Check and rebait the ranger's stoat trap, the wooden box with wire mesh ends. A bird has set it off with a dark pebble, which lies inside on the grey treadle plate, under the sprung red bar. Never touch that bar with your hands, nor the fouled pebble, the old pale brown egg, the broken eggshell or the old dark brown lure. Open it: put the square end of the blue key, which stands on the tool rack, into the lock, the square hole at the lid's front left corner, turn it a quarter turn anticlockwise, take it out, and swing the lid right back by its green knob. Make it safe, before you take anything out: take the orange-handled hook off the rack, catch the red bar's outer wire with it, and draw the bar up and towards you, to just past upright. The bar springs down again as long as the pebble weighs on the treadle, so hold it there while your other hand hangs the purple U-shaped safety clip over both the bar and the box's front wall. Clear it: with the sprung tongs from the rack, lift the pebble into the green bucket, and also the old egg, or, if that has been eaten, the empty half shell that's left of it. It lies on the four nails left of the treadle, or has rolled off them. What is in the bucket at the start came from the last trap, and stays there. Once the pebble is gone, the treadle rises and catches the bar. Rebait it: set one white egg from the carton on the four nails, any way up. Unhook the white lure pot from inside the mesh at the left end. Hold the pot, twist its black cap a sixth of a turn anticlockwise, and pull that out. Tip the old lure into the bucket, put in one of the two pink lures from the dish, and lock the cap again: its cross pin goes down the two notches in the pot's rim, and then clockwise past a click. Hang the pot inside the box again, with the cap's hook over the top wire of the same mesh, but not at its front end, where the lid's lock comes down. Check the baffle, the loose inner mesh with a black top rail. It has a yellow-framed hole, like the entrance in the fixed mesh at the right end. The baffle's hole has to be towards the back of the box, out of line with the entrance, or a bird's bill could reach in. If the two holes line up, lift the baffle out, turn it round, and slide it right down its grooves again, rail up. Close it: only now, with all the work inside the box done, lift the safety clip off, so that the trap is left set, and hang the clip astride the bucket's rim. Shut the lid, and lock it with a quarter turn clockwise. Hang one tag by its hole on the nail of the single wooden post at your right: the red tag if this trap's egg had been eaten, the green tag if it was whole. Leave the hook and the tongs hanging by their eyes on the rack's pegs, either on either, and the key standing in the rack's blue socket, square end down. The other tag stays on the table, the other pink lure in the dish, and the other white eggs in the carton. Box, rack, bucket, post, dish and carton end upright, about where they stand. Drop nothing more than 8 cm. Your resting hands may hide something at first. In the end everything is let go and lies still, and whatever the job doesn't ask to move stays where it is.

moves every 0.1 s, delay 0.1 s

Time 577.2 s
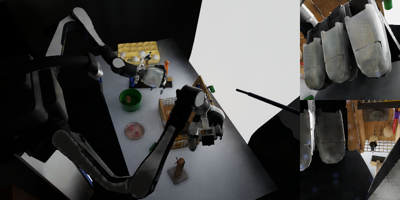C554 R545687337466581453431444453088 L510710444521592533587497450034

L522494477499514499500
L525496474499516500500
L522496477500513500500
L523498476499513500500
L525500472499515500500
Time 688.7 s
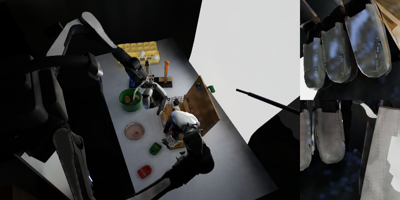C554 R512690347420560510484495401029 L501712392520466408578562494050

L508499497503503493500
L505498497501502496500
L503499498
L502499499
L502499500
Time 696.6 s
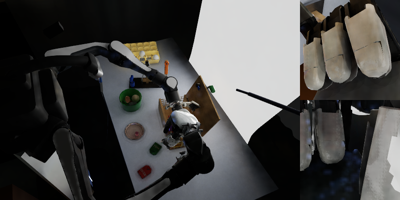C554 R511690347420560510484495401029 L538737379481597486521490403032

L500506499
L500506499
L500504499
hold
hold
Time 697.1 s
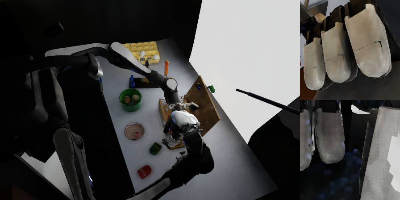C554 R511690347420560510484495401029 L538740379481597486521490403032

hold
hold
L500499499500500500469
L500499499500500500469
L500499499500500500481
L500499499500500500494
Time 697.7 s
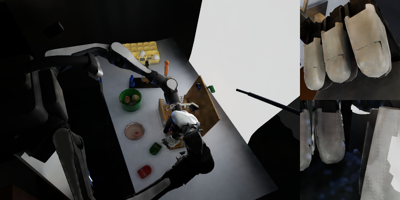C554 R511690347420560510484495401029 L538740379481597486521490403009

L500500500500500500494
L500500500500500500494
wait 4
L500493500
L500485500
L500474499
L501465499
L501461500
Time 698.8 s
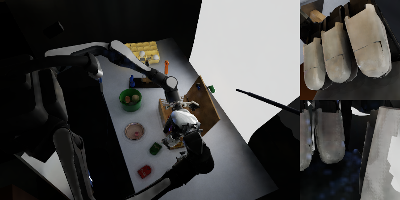C554 R511690347420560510484495401029 L538734378481597487521491403009

L501461500
L501460501
L500459501
L501469502
R497501505498505498500 L493472507500500497494
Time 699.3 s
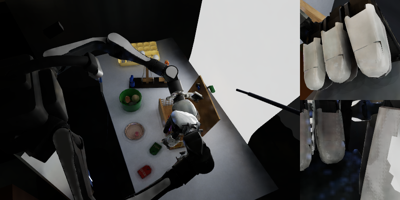C554 R511690347420560510484495401029 L538717378481597486520490403009

R494502510496511496500 L484473512500500495494
R492500513498511495500 L480472515500501494494
R491498513501510495500 L476481519500500494494
R492499512500511495500 L471491523501500494494
R493500511500512495500 L466497526501500493494
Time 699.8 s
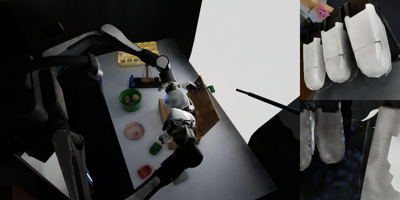C554 R509691352427565520465489407029 L529706383491599487517489402009

R494499508501507496500 L477499519501500495494
R494499508502507496500 L476500520501499496494
R495500509501510496500 L473500521501499494494
R494500511501512495500 L466500524501501494494
R494500508501507497500 L476501518500500497494
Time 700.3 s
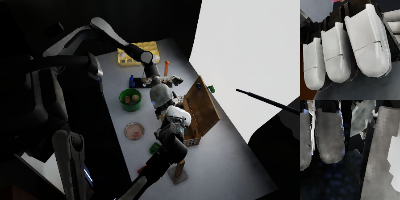C554 R508692356435570531449491415029 L516706391501599489514489402009

R494500509501507496500 L478500519500499496494
R495502511501510496500 L474500521501499494494
R493502514502511495500 L465501524501500495494
R493502509501506497500 L476501518501500497494
R494503511501506496500 L477503519500499497494
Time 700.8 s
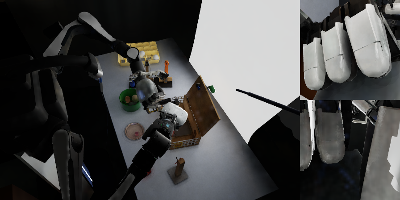C554 R506692361444572541437495422029 L505706399508599490512489401009

R495503516503509495500 L473504520501500494494
R493504520503509493500 L464507524501500495494
R491504513502504496500 L476505518500499497494
R492505520504500497500 L479513516500498497494
R496506528508501497500 L478520516501499494494
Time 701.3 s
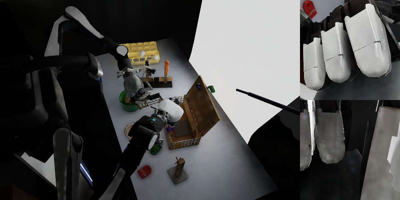C554 R505693369457573553426505433029 L495707407522597491510489401009

R495507527506498496500 L476522515501499498494
R493511529507489499500 L485513509
R499511533510485501500 L495503504
R504512534511483502500
R506513533512484502500
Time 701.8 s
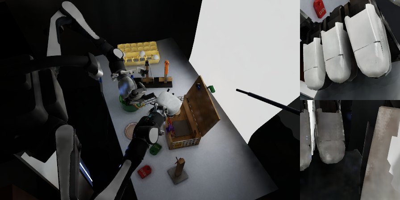C554 R505694382453566559434518427029 L489713410523597492511490401009

R505511532512484503500
R504511530510483504500
R505510527508481504500
R505508526507480504500
R506505526504480504500
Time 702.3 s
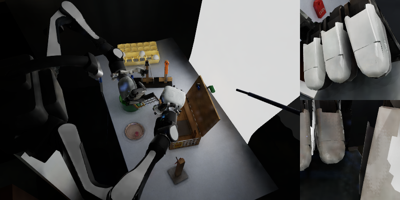C554 R508698395431552551458529414029 L488713410523597492511490401009

R506504527503480504500
R506502528501480503500
R505501528499480503500
R504500529496481503500
R503499529494482502500
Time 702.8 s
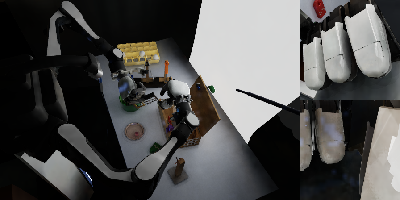C554 R510701403415547524485522404029 L489713410523597492511490401009

R500498522497488501500
R498497520496489501500
R496500515493489502500
R499500516494491501500
R495499514495493501500
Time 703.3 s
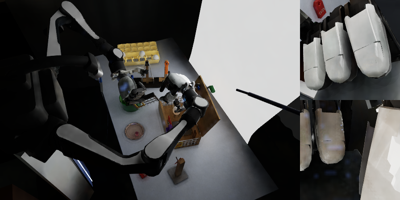C554 R510702409412547504501511401029 L489713410523597492511490401009

R493501510495494500500
R492501507496494500500
R493501505496494501500
R493501505495495501500
R495501504497496501500
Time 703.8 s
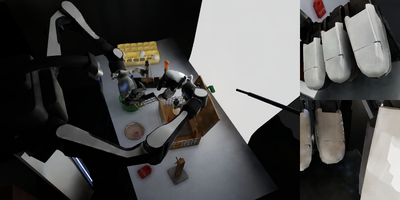C554 R508704411411546491511501401029 L489713410523597492511490401009

R497499504
R499499502
hold
hold
hold
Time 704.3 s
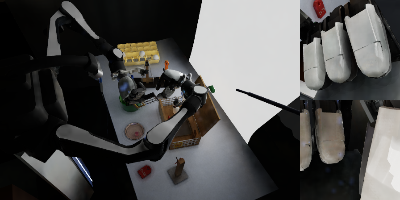C554 R507704412411545489513500401029 L489713410523597492511490401009

R495502499
R489505498
R491504497
R491505496
R493505497
R493505497
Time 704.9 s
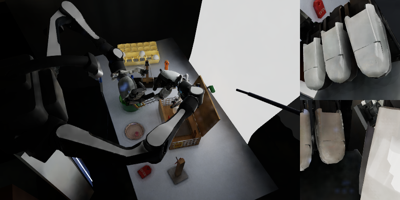C554 R503705412412545489513501401029 L489713410523597492511490401009

R495503497
R495503498
R495503498
R493504498
R493504498
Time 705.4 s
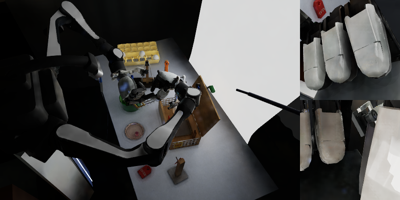C554 R500706412412545488513501401029 L489713410523597492511490401009

R496503498
R499502498
R501501499499501499468
R501500499499501499468
R500500499500501500480
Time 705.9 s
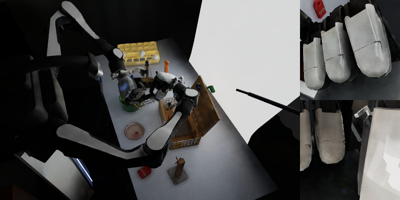C554 R499708411412545488513500401016 L489713411523597492511490401009

R501499500501500500493
R501499500500500500493
R500499500500500500493
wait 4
L500501500500500501534
L500500500500500500534
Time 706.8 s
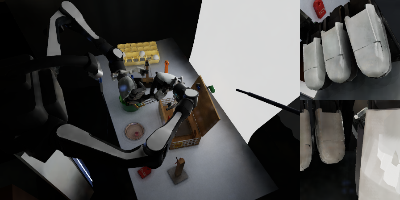C554 R499708411412546488513500401010 L489713411523597492511490401010

L500500500500500500526
L500500500500500501516
L500500500500500500510
L500500500499500500507
L500501501500500500506
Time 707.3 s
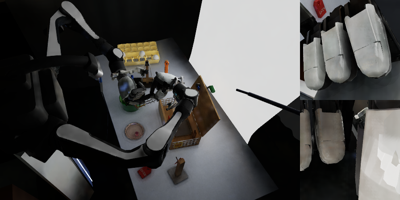C554 R499708411412546488513500401010 L488713410523597492510489401032

L500501501500500500505
L501501501500500500505
L496489500500500500505
L491477500500499500505
L494472501498494501500
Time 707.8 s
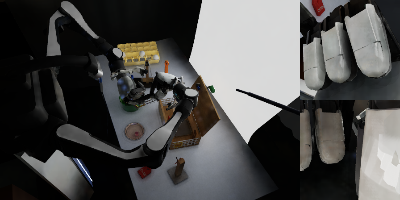C554 R499708411412546488513500401010 L487711410522597491510489401033

L499476503496489503500
R502500497501509501493 L504483504495486504500
R503500495501517501493 L507487504494485504500
R505502489500521501493 L508490504493484505500
R507503485499522500493 L508491503493484506500
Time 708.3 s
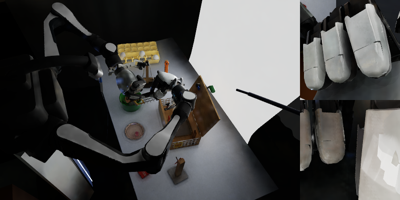C554 R499706412410544501500502400010 L487702410518598487528483406033

R506502485499522501493 L507492502493484506500
R505502486500522501493 L507491502493485505500
R503503486500522500493 L506493502493485505500
R502504486499521500493 L506495502494485505500
R501503487498519501493 L504498501493485507500
